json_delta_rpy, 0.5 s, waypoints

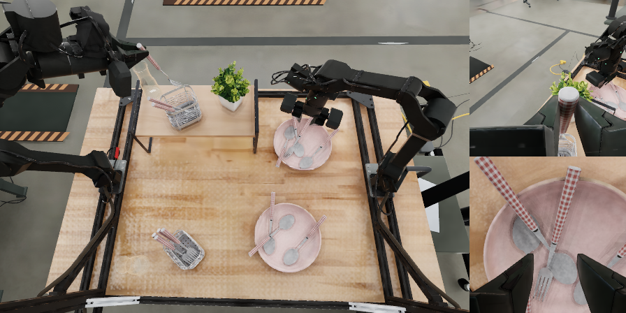R 190 -204 104, 2 1 -100, -36 -93 -2, 33. L 153 227 462, 51 -77 -39, -83 -55 0, 11. Camera -271 9 910, 38 3 -92, 2 -100 -2

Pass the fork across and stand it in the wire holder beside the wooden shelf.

{"right": {"position": {"x": 8.7, "y": -10.6, "z": -14.0}, "rotation": {"roll": -0.6, "pitch": 1.9, "yaw": -10.5}, "grip": 0.42}, "left": {"position": {"x": 10.8, "y": -13.6, "z": -32.0}, "rotation": {"roll": 4.9, "pitch": 3.6, "yaw": 0.1}, "grip": 0.00}}
